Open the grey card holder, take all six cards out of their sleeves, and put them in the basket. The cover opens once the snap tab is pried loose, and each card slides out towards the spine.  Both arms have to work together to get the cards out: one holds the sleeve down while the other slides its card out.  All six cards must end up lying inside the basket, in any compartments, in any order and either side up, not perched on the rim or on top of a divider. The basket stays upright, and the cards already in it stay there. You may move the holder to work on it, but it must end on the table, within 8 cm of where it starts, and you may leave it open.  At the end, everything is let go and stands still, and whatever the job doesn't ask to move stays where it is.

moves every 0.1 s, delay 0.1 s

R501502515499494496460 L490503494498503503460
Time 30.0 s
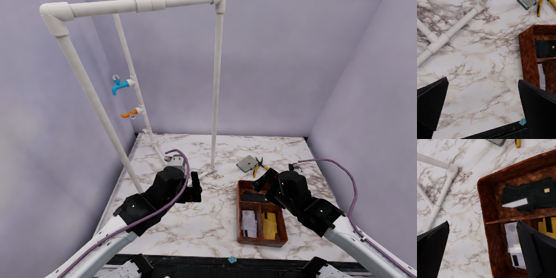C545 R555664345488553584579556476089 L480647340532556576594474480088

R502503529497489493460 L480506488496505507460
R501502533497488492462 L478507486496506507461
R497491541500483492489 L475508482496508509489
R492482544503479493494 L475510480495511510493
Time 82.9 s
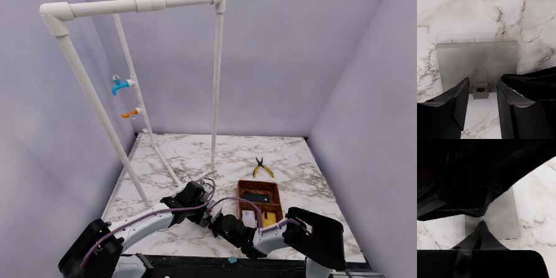C545 R496704329426531560564505577000 L492696338538585536579490439031

R516531491494499488500 L484503507484496524500
R516532491494499488500 L481505502483496526500
R516532491494499487500 L481505499482496527500
R516532491494499488500 L481505496481496528500
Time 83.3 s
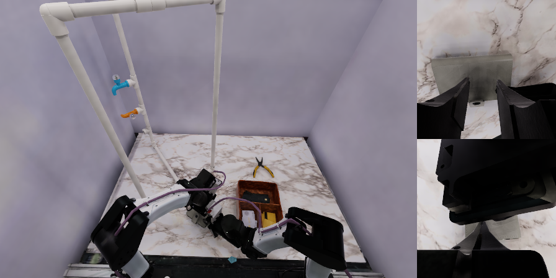C545 R496704329426531560564505577000 L496698342528594519579489440031

R516532491494499488500 L481504495480497528468
R516532491494499488500 L480502495480497528468
R516532491494499487500 L474500494486497524479
R516532491494499487500 L468496491493497520500
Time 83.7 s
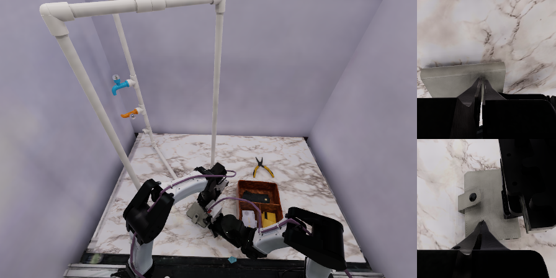C545 R496704329426531560564505577000 L501701343514599499580489441000

R516532491494499488500 L462494485498498517500
R516531491494499488500 L460493482501498515500
R516531491494499488500 L460493481502499513500
R516532491494499487500 L459492480504499512500
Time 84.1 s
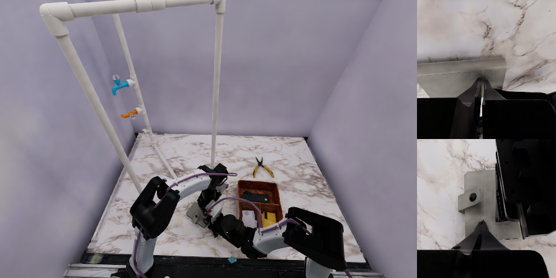C545 R496704329426531560564505577000 L499703340508599492581489442000

R516532491494499487500 L457491484504499512500
R516532491494499488500 L457491489505499512500
R516531491494499488500 L462491495505498511500
R516531491494499488500 L466492500505499511500
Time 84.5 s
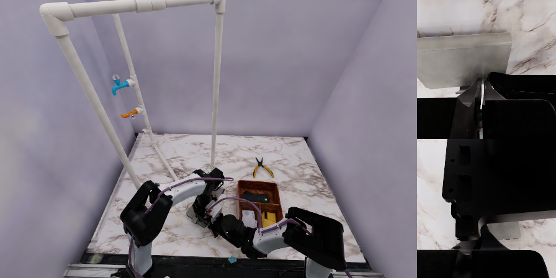C545 R496704329426531560564505577000 L494702333507599491581489442000

R510518494496499492500 L467491506505499512500
R504504497498500496500 L465489511505499512500
R500494500500500500500 L464486514505499512500
R501485499 L465485514506493508500
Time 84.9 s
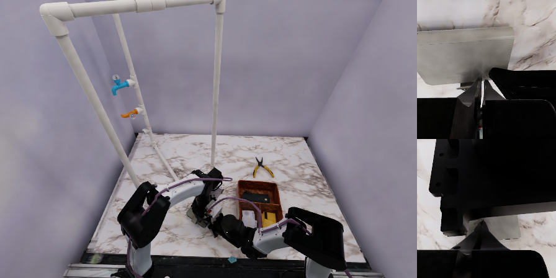C545 R496704329426531560564505577000 L493701333508599491581488443000

R502477499 L466484511507487504500
R503473498 L465484511508480502500
R502469499 L463485509509475500500
R504469494499500501500 L464489506507473499500
